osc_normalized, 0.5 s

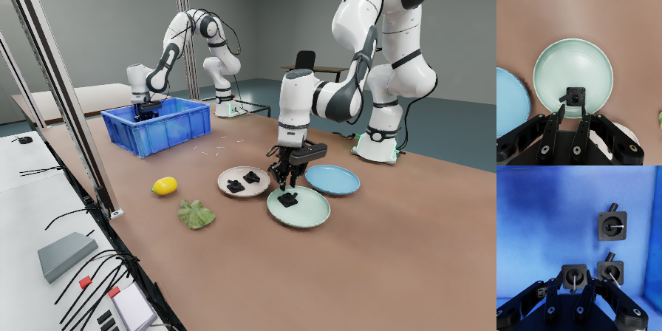R 573 -558 36, 0 0 -100, 100 7 0, 54. L 549 392 62, -1 0 -100, 94 -34 -1, 40. Camera 1082 696 479, -64 -59 -49, -67 74 0

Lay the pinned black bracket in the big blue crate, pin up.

[-0.001, 0.002, 0.000, 0.007, 0.005, 0.000, -0.49, 0.018, 0.031, -0.051, 0.000, 0.000, 0.000, 0.11]
